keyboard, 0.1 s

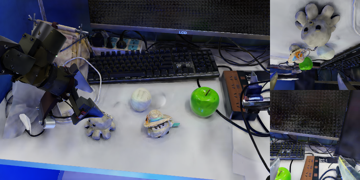R 297 350 447, 2 -9 100, 99 -11 -3, 88. L -99 444 467, 59 77 26, -39 -2 92, 87. Camera 565, 0 66 75, 100 0 0

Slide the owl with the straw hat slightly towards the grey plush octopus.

L> d17 w1 i2 e8 j7
